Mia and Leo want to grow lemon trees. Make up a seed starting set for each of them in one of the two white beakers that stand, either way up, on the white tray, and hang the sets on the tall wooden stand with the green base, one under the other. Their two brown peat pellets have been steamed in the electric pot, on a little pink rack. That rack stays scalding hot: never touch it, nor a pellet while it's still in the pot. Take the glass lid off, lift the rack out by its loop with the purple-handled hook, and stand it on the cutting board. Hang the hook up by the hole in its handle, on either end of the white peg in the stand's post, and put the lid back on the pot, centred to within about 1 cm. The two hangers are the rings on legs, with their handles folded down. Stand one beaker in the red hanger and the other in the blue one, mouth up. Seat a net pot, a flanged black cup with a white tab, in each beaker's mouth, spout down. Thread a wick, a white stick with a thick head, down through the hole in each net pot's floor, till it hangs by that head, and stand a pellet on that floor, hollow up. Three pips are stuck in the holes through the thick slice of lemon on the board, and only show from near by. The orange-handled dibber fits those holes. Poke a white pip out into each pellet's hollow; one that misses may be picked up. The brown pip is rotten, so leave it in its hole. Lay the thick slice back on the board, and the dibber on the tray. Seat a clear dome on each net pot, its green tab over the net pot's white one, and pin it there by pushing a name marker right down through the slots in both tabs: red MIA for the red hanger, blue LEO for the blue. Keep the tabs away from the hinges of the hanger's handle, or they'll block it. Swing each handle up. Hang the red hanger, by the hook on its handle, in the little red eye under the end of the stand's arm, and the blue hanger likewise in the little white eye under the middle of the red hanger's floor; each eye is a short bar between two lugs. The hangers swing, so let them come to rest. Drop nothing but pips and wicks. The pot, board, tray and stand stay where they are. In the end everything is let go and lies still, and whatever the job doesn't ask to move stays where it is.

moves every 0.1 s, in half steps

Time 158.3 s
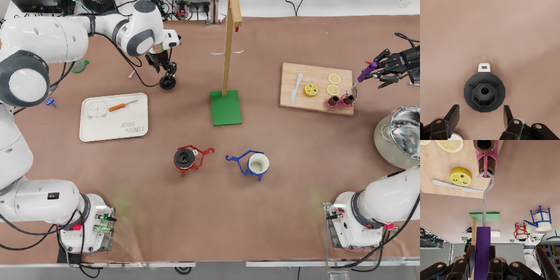C569 R640699394414551494508501400021e645601313 L444739423500600501590501456058e380621336

R496508524500514504490
R498506526500512502490
R500506526500512502490
R500506526500512502490
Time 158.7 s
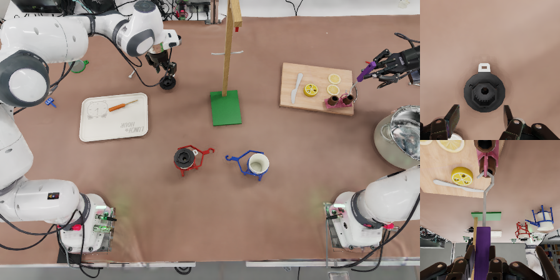C569 R639700395414550496506501400021e645601313 L444739423500600501590501456058e380621336

R500514520498510502490
R500520512498508502490
R500524508496506500490
R502526506
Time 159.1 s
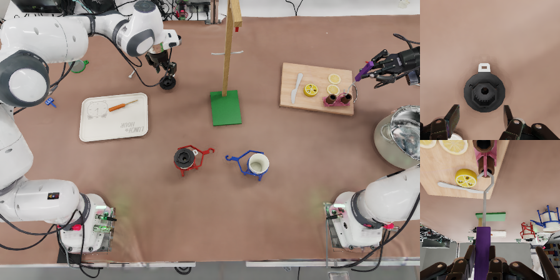C569 R639702397413550498503501400021e645602314 L444739423500600501590501456058e380621336

R502526504
R504526504
R504526504
R504526504
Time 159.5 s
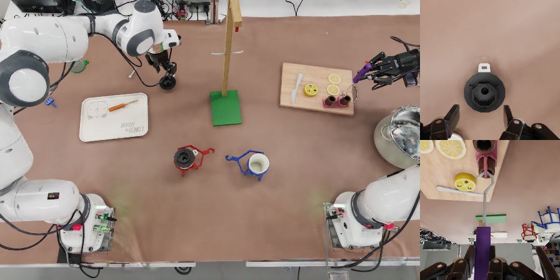C569 R639705397413550498502500400021e645603316 L444739423500600501590501456058e380621336

R504522504
R504516502
R506518496
R506520492
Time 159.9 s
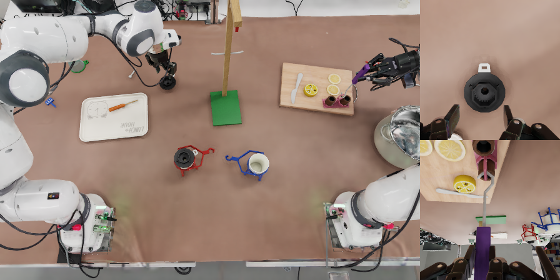C569 R638707397413550498502499400021e645603317 L444739423500600501590501456058e380621336

R506522486
R506524482
R508524480
R508520476
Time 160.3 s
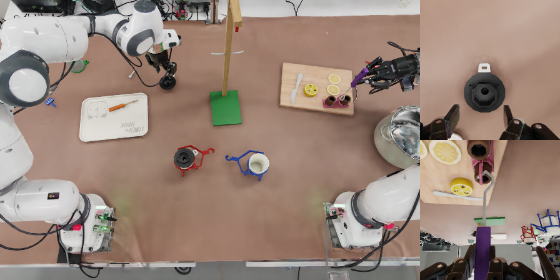C569 R638709395413550498502499400021e645603317 L444739423500600501590501456058e380621336

R508514472
R510510468
R510504466
R510500462
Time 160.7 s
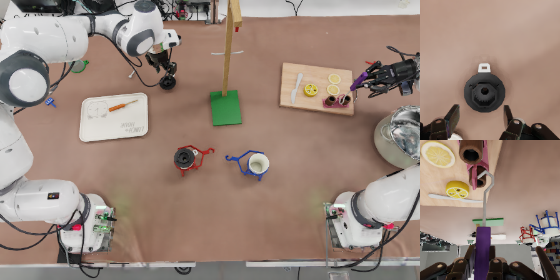C569 R638712392413549499501499400021e645603316 L444739423500600501590501456058e380621336

R508494468
R508492472
R508480478
R508470480
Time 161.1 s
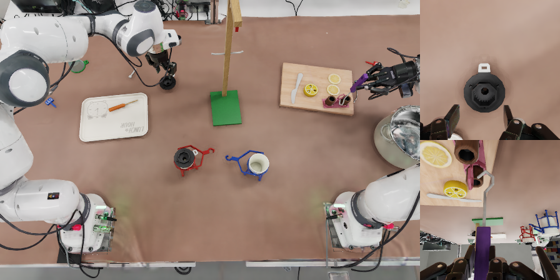C569 R638711391413549499500500400021e645602315 L444739423500600501590500456058e380621336

R508456480
R508446478
R508438476
R506434474
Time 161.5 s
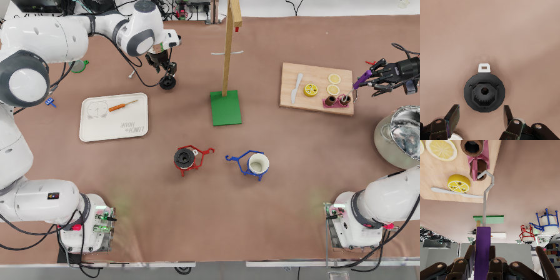C569 R639706391413550500501502400021e645600311 L444739423500600501590500456058e380621336

R504436474
R504442472
R504460472
R504474474
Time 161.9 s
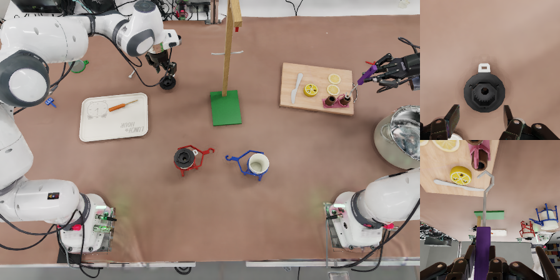C569 R639699391413550501500503400021e646599306 L444739423500600501590500456058e380621336

R504486474494496500490
R504490474494496500490
R504492476494496500490
R506492478494496498490
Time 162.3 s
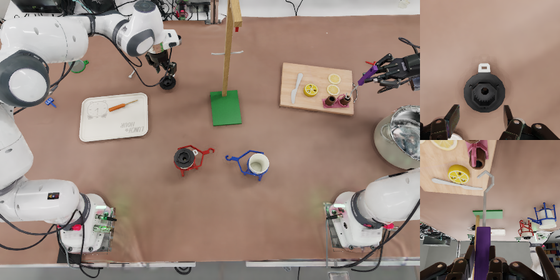C569 R639699390413549500502502400021e646598306 L444739423500600501590500456058e380621336

R504492482
R502490488
R500492494
R500494498
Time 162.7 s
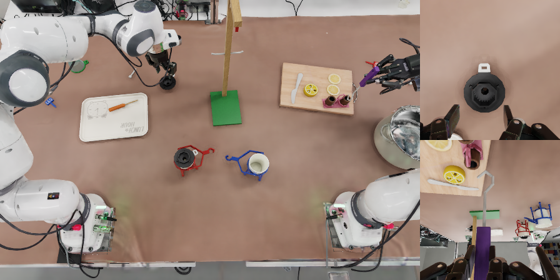C569 R639697388413550498502500400021e646598304 L444739423500600501590500456058e380621336

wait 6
R500492502
R500482502
R500472502
R500464502
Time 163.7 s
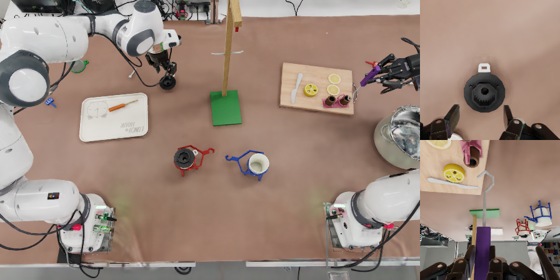C569 R639696388413550498502500400021e646597303 L444739423500600501590500456058e380621336

R484470506
R468480512500500496490
R440490517500498494490
R416498523500498490490
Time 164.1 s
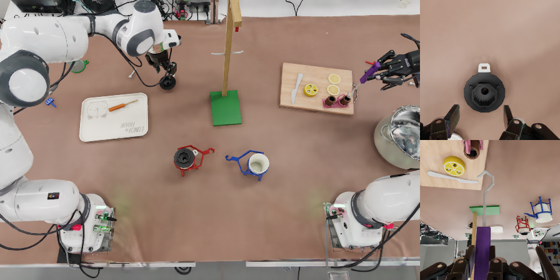C569 R635692389414550498503500400021e645596300 L444739423500600501590500456058e380621336

R420504523502500490490
R412504525502500490490
R410502525502502490490
R404500529504502490490
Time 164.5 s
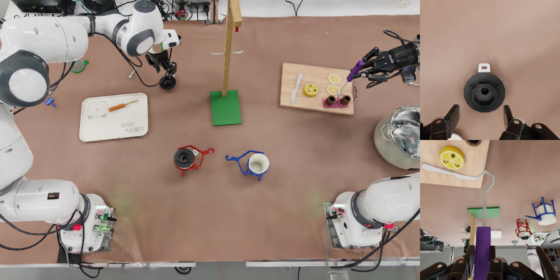C569 R623693391417555495505499400021e643595297 L444739423500600501590501456058e380621336

R422498527504504492490
R418498529504504494490
R414498531504506494490
R404498535504506494490
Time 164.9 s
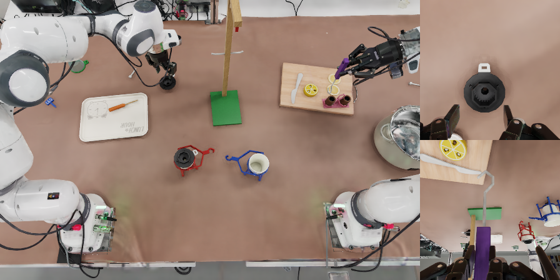C569 R612693394420560495506500400021e641595295 L444739423500600501590501456058e380621336

R418498529504504496490
R414498529502504496490
R414498531502504496490
R404498535504504494490
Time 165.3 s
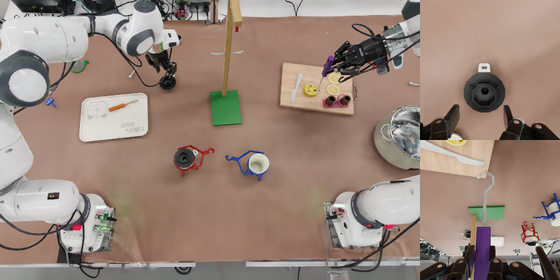C569 R600693396422563494507499400021e639594294 L444739423500600501590501456058e380621336

R418498531504504496490
R414496533504504494490
R412496537502504494490
R404494541502504494490
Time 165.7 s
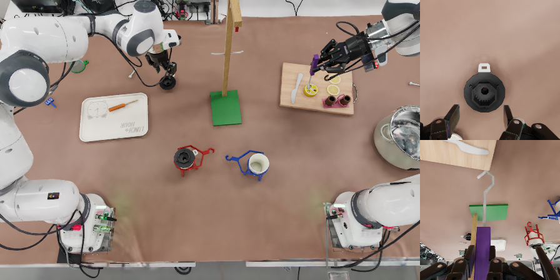C569 R589693398425566494507500400021e637594294 L444739423500600501590501456058e380621336

R416494539
R412498541502502496490
R410502543502502496490
R400506549502502494490
